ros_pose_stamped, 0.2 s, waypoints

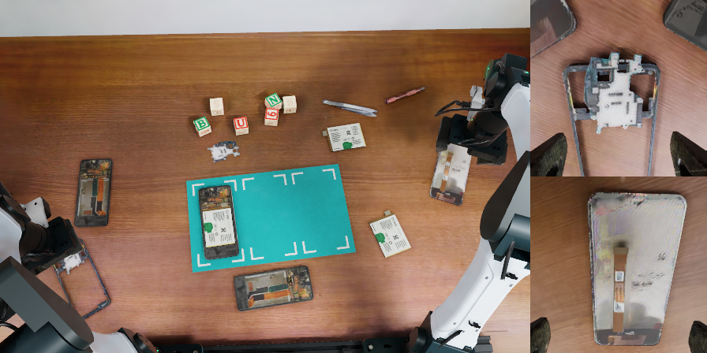R 391 -388 69, -3 -2 -100, -35 -94 3, 84. L 205 421 56, -1 -2 -100, 49 -87 1, 62. Camera 37 46 907, 35 -3 -94, -3 -100 1
right_pose: {position: {x: 0.3911, y: -0.3883, z: 0.0686}, orientation: {x: 0.984, y: -0.178, z: -0.011, w: 0.012}}
right_gripper: {position: 0.0839}
left_pose: {position: {x: 0.2046, y: 0.4213, z: 0.0557}, orientation: {x: 0.967, y: 0.254, z: -0.006, w: 0.007}}
left_gripper: {position: 0.0618}

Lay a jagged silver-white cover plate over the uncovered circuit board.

right_pose: {position: {x: 0.3995, y: -0.4017, z: 0.0616}, orientation: {x: 0.983, y: -0.181, z: 0.001, w: 0.005}}
right_gripper: {position: 0.0847}
left_pose: {position: {x: 0.2058, y: 0.4231, z: 0.0578}, orientation: {x: 0.968, y: 0.252, z: 0.001, w: 0.005}}
left_gripper: {position: 0.0624}
